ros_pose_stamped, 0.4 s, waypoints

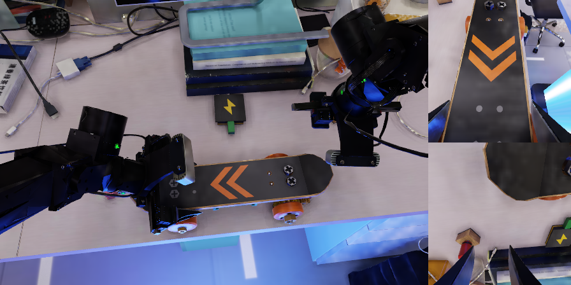R 374 -221 111, 22 2 -97, 9 99 4, 36. L 294 33 68, 0 -80 -60, -100 -2 2, 87. Camera 77 17 605, 49 -5 -87, -11 -99 0
right_pose: {position: {x: 0.3740, y: -0.2206, z: 0.1111}, orientation: {x: 0.049, y: 0.992, z: 0.017, w: 0.111}}
right_gripper: {position: 0.0355}
left_pose: {position: {x: 0.2940, y: 0.0331, z: 0.0681}, orientation: {x: 0.640, y: -0.624, z: 0.314, w: 0.319}}
left_gripper: {position: 0.0868}

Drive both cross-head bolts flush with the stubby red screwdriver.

right_pose: {position: {x: 0.4183, y: -0.2571, z: 0.1065}, orientation: {x: 0.141, y: 0.988, z: 0.009, w: 0.062}}
right_gripper: {position: 0.0362}
left_pose: {position: {x: 0.2944, y: 0.0333, z: 0.0699}, orientation: {x: 0.635, y: -0.624, z: 0.321, w: 0.323}}
left_gripper: {position: 0.0874}
